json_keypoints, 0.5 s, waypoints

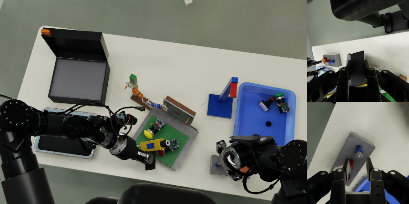R 260 -223 98, 1 0 -100, 86 51 0, 33. L 219 37 131, -16 -60 -79, 14 78 -62, 30. Camera 105 3 1154, 31 5 -95, 15 -99 0
{"right": {"points": [258.9, -222.4, 218.3, 236.9, -236.4, 98.2, 282.3, -209.2, 98.4]}, "left": {"points": [237.9, 109.0, 225.2, 222.7, 56.8, 115.4, 215.8, 18.0, 146.2]}}

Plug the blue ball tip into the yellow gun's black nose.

{"right": {"points": [257.6, -215.1, 168.7, 236.7, -228.6, 48.7, 278.9, -202.7, 48.7]}, "left": {"points": [237.9, 108.8, 225.4, 220.7, 45.0, 124.8, 218.0, 29.5, 137.1]}}
